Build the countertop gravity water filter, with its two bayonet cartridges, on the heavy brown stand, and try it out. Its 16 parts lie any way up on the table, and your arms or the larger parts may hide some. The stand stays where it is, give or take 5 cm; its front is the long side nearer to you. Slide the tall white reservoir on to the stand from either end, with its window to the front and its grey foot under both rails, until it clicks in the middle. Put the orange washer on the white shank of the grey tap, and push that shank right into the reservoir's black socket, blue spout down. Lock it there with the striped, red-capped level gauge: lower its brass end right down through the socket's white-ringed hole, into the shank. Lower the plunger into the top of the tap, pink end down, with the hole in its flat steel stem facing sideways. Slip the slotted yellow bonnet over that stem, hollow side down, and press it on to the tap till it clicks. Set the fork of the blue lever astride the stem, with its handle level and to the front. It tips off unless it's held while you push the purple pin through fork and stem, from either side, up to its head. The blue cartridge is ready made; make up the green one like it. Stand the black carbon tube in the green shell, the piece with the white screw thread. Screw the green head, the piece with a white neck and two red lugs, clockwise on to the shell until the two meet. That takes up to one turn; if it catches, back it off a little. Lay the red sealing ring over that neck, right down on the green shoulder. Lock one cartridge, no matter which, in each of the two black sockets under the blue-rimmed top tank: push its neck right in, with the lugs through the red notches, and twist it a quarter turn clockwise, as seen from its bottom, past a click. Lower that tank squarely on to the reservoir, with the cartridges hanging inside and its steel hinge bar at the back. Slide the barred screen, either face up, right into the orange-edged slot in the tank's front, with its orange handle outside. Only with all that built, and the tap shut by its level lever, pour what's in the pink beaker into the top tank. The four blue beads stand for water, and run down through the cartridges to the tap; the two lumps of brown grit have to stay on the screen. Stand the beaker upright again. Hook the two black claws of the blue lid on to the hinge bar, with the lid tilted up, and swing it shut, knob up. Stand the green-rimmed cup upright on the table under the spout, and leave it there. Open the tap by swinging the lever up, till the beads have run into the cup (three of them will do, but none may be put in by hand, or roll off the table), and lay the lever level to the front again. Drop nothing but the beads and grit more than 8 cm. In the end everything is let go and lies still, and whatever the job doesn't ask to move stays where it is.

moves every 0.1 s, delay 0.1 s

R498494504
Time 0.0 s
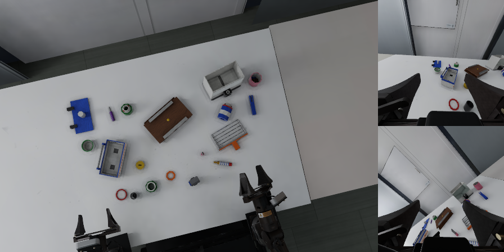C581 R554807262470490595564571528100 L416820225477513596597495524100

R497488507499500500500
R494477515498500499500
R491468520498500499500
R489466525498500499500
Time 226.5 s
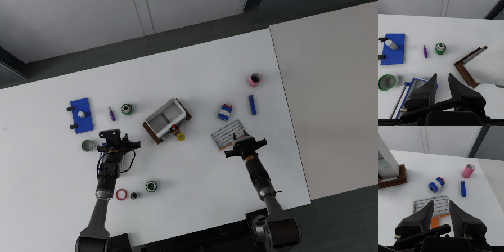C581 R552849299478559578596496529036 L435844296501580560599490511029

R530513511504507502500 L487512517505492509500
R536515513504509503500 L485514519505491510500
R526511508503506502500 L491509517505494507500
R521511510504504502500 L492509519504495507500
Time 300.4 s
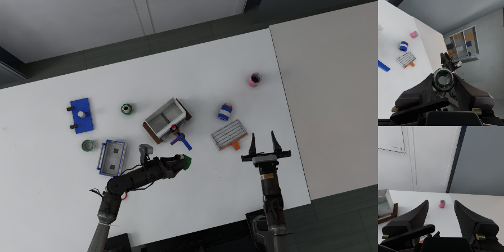C581 R565802293492514599599486510060 L498785269590527535537410475045

L506486495498508488490
L504488494499506492490
L503490494500504495490
L501492494501503497490
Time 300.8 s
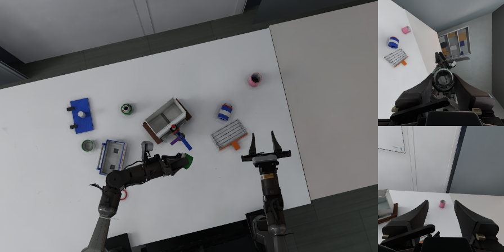C581 R565802293492514599599486510060 L499783270593520530527406477045

L501493494501503498490
L501493494501503498490
L501493494501503498490
L501494494501503498490
L501494494501503498490
L501494494501503498490
L501494494501503498490
L501494494501503498490
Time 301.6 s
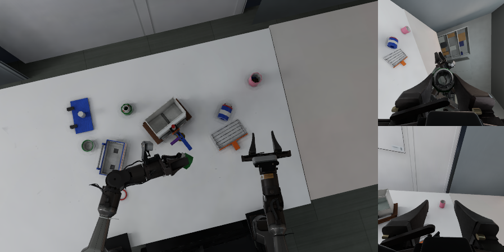C581 R565802293492514599599486510060 L499783270594519530526406477045

L501495495501503499490
L501496496
L500497498
hold
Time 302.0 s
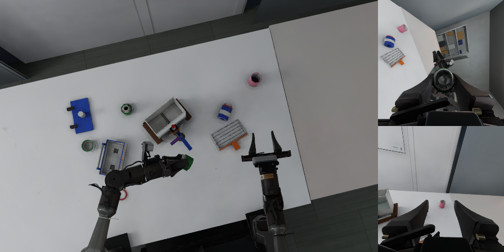C581 R565802293492514599599486510060 L500781269594518528525406476045

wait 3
R497500498501497501500
R495499496502493503500
R484496489505487505500
R474495482506481506500
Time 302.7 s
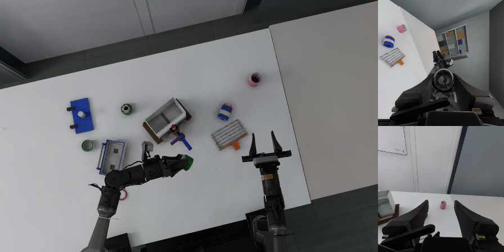C581 R564801293488511599598488513060 L500781268595517527524406475045

R465493476507479506500
R462492473507479507500
R472494480505485505500
R474494481505486505500
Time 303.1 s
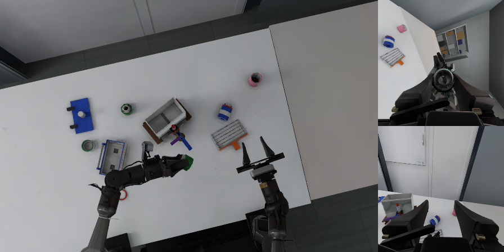C581 R553798286466501594594492534060 L500781268595517527524406475045

R472493479505486505500
R475494481505488504500
R472493480505487505500
R467492479505485505500
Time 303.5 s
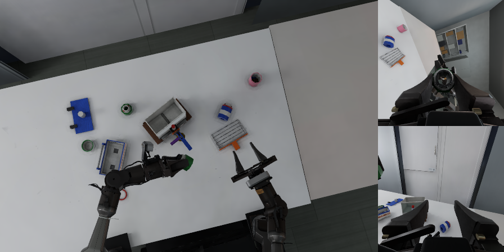C581 R544796280452493587588493548060 L500781268595517527524406475045

R471493481505487505500
R471491481506487505500
R469490480506486505500
R471491483506488504500
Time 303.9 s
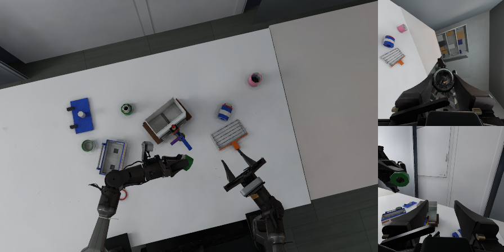C581 R533793273438485577578494562060 L500781268595518527524406475045

R470490483506487504500
R467492485505487505500
R471494488504488504500
R472492491505489504500
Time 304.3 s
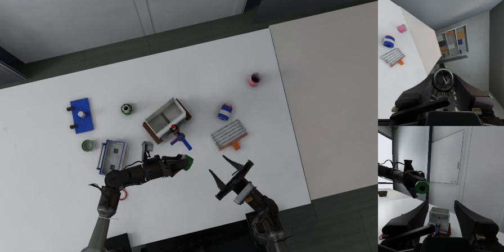C581 R522789266427476564567493574060 L500781268595518527524406475045

R474491494505490504500
R475490495505491504500
R479491496504493503500
R487494499502496502500
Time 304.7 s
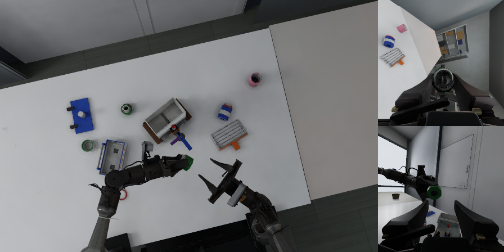C581 R513787263420470553557491582060 L500781268595518527524406475045

R489496503501497501500
R490496504501497501500
R489496504502497501500
R490496503502497501500
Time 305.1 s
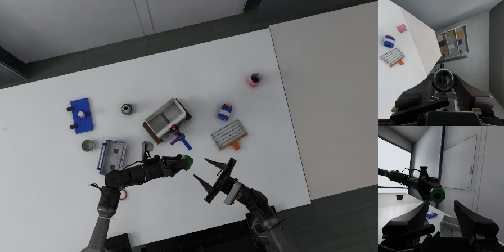C581 R509786263418469549553492584060 L500781268595518527524406475045

R490497503502497501500
R490497503502498501500
R490497503502498500500
R493498502
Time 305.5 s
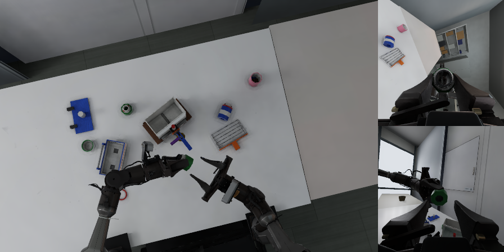C581 R506785264417467545550491586060 L500781268595518527524406475045

R496499503
R497500502
R498500502
R498500503
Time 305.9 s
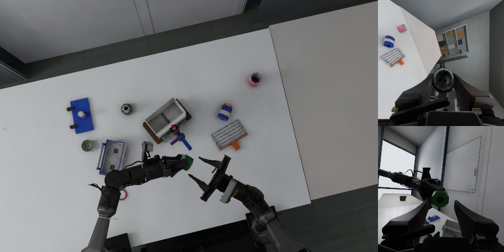C581 R505784264417467544549490586060 L500781268595518527524406475045

R499500503
R499500503
R499500503
R499500502
R498500502
R499501502
R499501502
R499501503
R499501503
R494499504
R489498505500501501500
R487497506
R489499508
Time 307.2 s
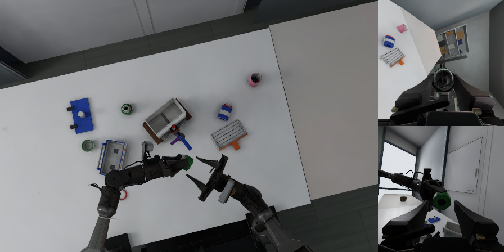C581 R503783264417465543549490587060 L500781268595518527524406475045

R491500507
R492501507
R492501507
R492500508
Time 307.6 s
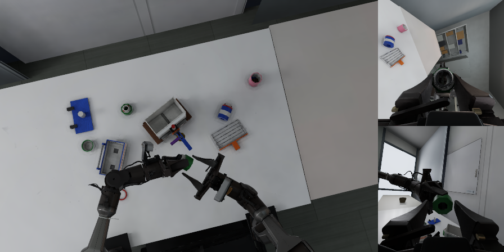C581 R500782265417464543549490586060 L500781268595518527524406475045

R493501507
R495502506
R497503505
R498503504
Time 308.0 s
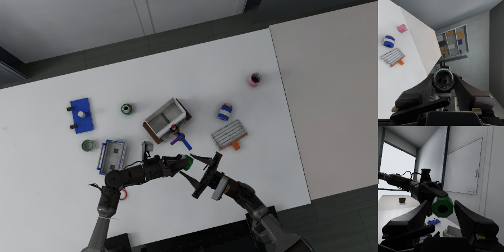C581 R498781266417464543549490586060 L500781268595518527524406475045

R499504504
R499504503
R499503503
R499504504
R499504503
R499503503
R499503503
R499503503
R499503503
R499503503
R499503503
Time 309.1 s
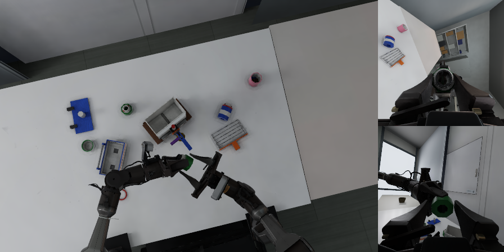C581 R498781266417465544550490586060 L500781268595518527524406475045

R499502502
hold
hold
hold
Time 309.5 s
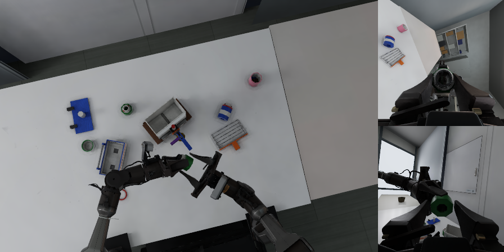C581 R498782267417466544550490586060 L500781268595518527524406475045

R500500501500500500460
R500500501500500500460
R500500500500500500460
R500500500500500500460
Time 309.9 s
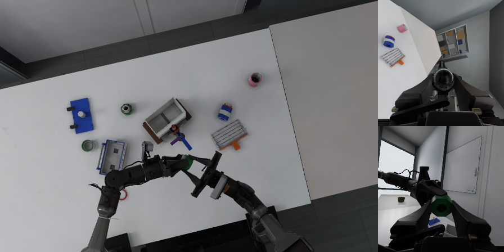C581 R498782267417466544550490586045 L500781268595518527524406475045

R500500500500500500460
hold
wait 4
L501500500500500499514
L501500500500500499512
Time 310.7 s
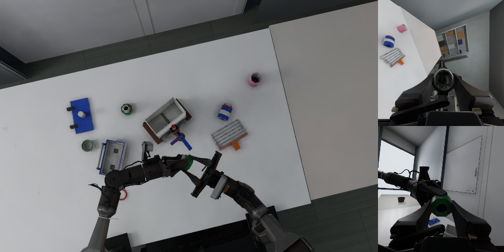C581 R498782267417466544550490586045 L500781268595518527524406475045

L500500500500500500510
hold
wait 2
L494500498
L489498497
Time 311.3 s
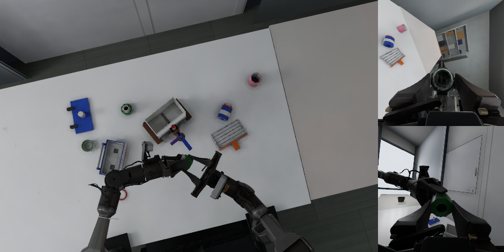C581 R498782267417466545550490586045 L499781268595517527524406476056

L476496492
L466496488
L467498487
L467505492504496503500
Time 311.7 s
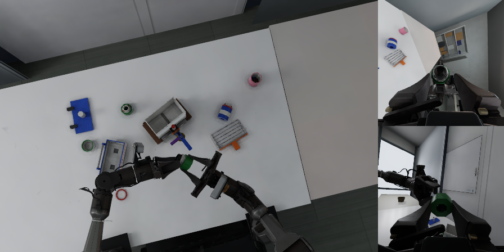C581 R498782267417466545550490586045 L491778267594516528524406475056

L465512497510492506500
R500500499510504495490 L464521504512490508500
R500500500520508490490 L464527510512489509500
R500500500525510487490 L468528513510489509500
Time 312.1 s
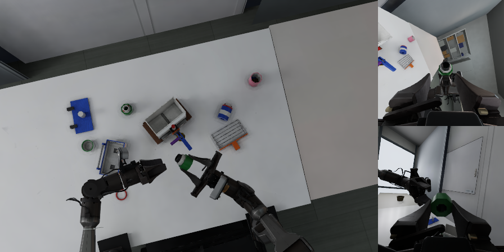C581 R498782267417466545552484584045 L480781266591518537531410468056

R500500499526511487490 L469529517508490509514
R500499499527511487490 L470530519507490509514
R500499499528511486490 L469531520507490509506
R500499500519508491490 L478526515504493507500
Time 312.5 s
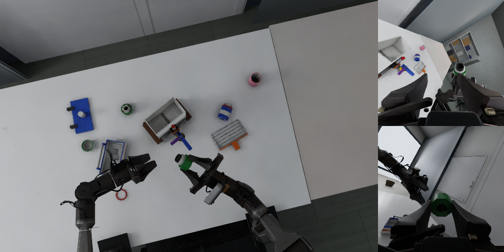C581 R498782267417466544556452568045 L470789270585522548542418462069

R500499499519508491490 L478529516503493507500
R500499499521509489490 L477531518503493507500
R501499500525511487490 L472536522503493508500
R501499500518508491490 L479529517502494506500
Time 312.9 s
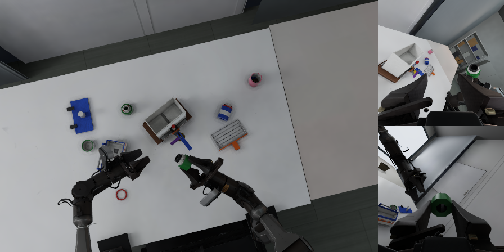C581 R498782267417466544554431548045 L463796275580526554551424461069

R501499500518508491490 L479530516501495507500
R501499500521509490490 L478532518502495508500
R501499500525511487490 L474537521503495509500
R501499500518508491490 L480529516502496507500
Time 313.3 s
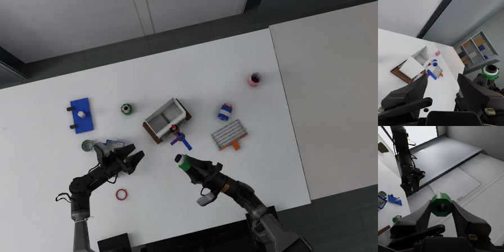C581 R498782267417467544547415525045 L457804280575530558559430460069

R500499500518508491490 L480529516502496507500
R501499500521509490490 L479531518502496508500
R501499500525511487490 L475536521503496510500
R501499500518507491490 L480527517502497507500
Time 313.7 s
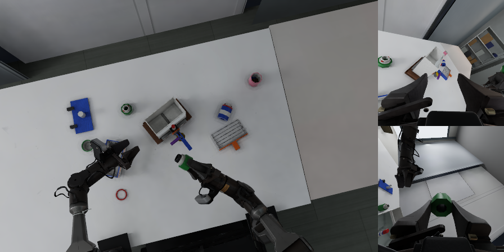C581 R498782267417467544537407500045 L450813285571535561566436460069

R501499499518507491490 L480525518503497508500
R501498499521509490490 L480527520504498509500
R501498500526511487490 L476532523505498511500
R501498500519508491490 L482525517503498508500
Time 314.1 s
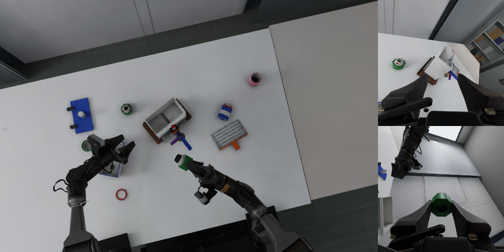C581 R498782267416467544523406475045 L445822291567539563572444459069

R501498500519508491490 L481526517503499509500
R501498500521509490490 L481528520504500510500
R501498500525510487490 L477533523505500512500
R501498499518507491490 L482526516503499509500
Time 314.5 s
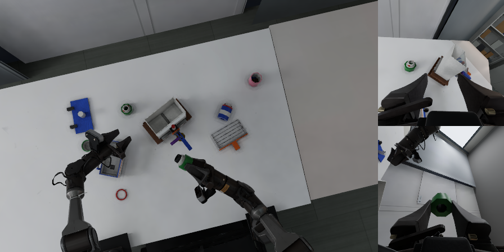C581 R498782267416468544508413451045 L439830297563542565576453456069

R500496501514504493490 L483527517504500509500
R498495503512503493490 L483529520505501510500
R497495504512502491490 L480534524506501513500
R498498504508502493490 L484526517504500509500
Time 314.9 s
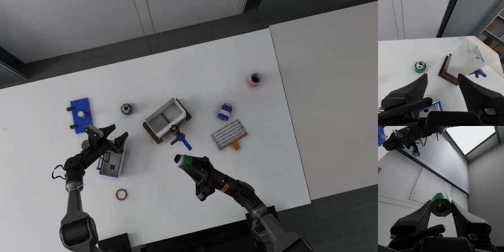C581 R497780267415467542498423436045 L434839302560545566580464452069

R498500505508502492490 L485526517505501510500
R497499506510502491490 L485528521506502512500
R497498506511502490490 L485530522506502513500
R498500505507502493490 L487531521506503513500
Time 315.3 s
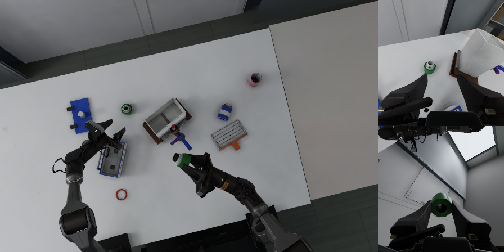C581 R496779268413470540491431428045 L430847309557548567582477448069

R500502504503501496490 L492528519506504512500
R501502503 L495524517506504511500
R501502503 L497519514505503509500
R501501503 L501515512504502506500
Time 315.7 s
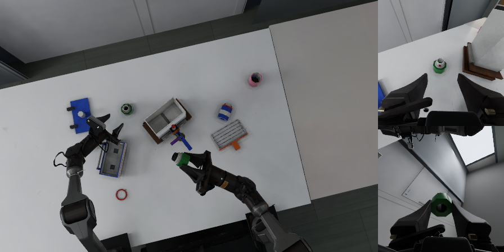C581 R496779268412472539487435425045 L426856314553550568582491443069

R501501503 L504512510502502504500
R501501503 L505510509501501503500
R501501502 L505509508501501503500
R501501502 L505510506501501503500
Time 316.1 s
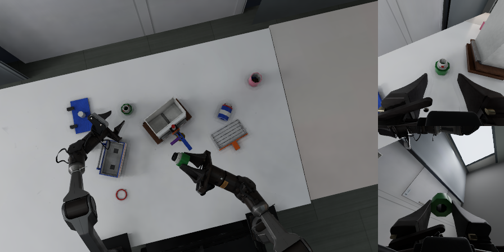C581 R496779269412472539487435425045 L427858318553550569580496441069

R501501503 L504510506
R501501503 L504510506501500502500
R501501502 L503509505
R501501502 L502507503
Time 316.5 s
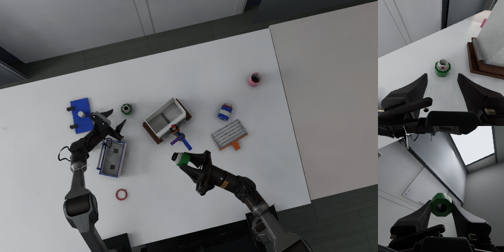C581 R496779269412472539487435425045 L428860320553550569580499440069

R501502502 L501505502
R501502502 L501504501
R501501502 L500504501
R501501502 L501504501
R501502502 L501504501
R501502503 L501505501
R501501502 L501505501
R501501502 L500505500
R501501502 L501504500
R501501502 L501504500
R501501502 L501505500
R501501502 L501505500
R501501502 L500504500
R501501502 L501504500
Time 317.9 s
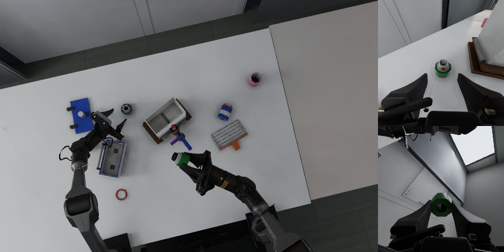C581 R496779269412472539487435425045 L428860320552550569580500440069

R501501502 L501505500
L501504500
L500504500
L501505500
L501504500
L501504500
L501505500
L501505500
L501504500
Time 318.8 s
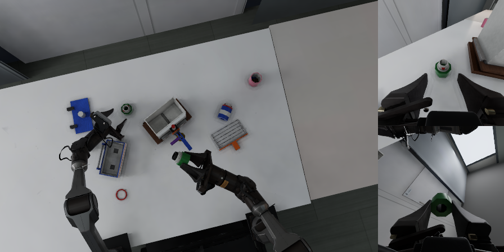C581 R496779269412473540487435425045 L428860320552550569580500440069

L506509508499502501500
L511512513499504501500
L514515515499505501500
L515516511498504500500
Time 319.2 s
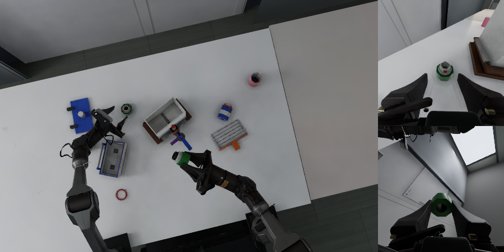C581 R496779269412473540487435425045 L429862324553550568578501438069

L513514508498503500500
L511511506
L509509505
L508509505
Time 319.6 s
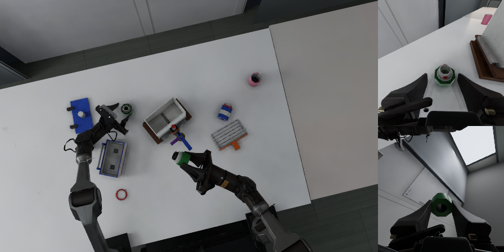C581 R496779269412473540487435425045 L433865327555550566576501435069

L508509505
L507510505
L506510504
L503508502
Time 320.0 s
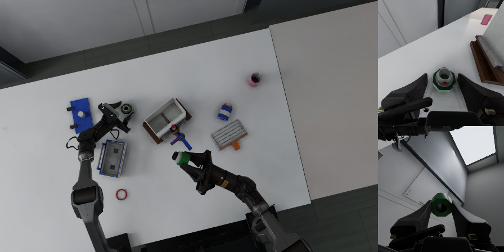C581 R496779269412473540487435425045 L435866329556550566576501435069

L502507501
L501506500
L501506500
L501506499
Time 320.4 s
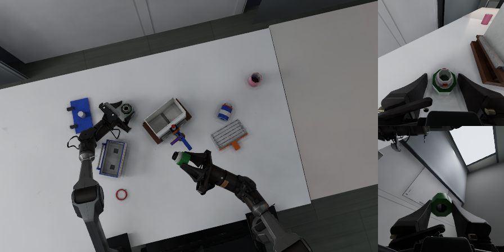C581 R496779269412473540487435425045 L436866329556550566576501435069

L501506499
L501506500
L501506499
L501506499
L501506499
L501506499
L501506499
L501505499
L500505499
L500504499
L500503499
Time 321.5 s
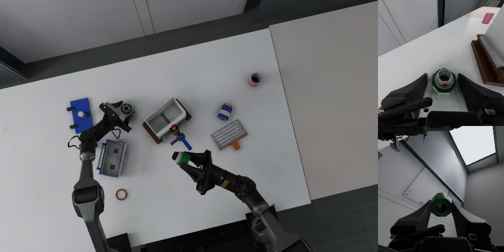C581 R496779269412473540487435425045 L436867329556551566576501435069

L500502499
L500502499
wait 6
L500501499499500499491
L500501500499500499491
L500501500500500500482
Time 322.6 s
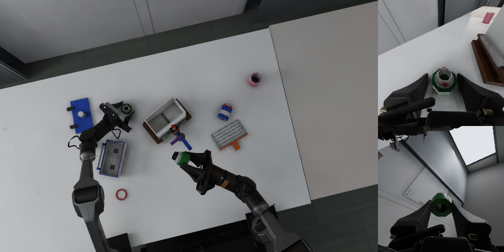C581 R496779269412473540487435425045 L436868329556551566576500435063

L500500500500500500482
L500498500501500500482
L500498500501500500482
L500498500501500500482
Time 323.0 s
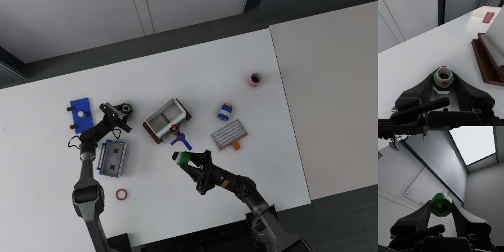C581 R496779269412473540487435425045 L436868329556551565576500435045

L500498500501500500491
L500498500501500500491
L500498500501500500491
hold
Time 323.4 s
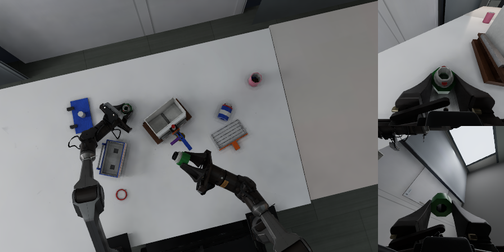C581 R496779269412473540487435425045 L436868329556551565576499436045

hold
hold
L500492500
L500486500
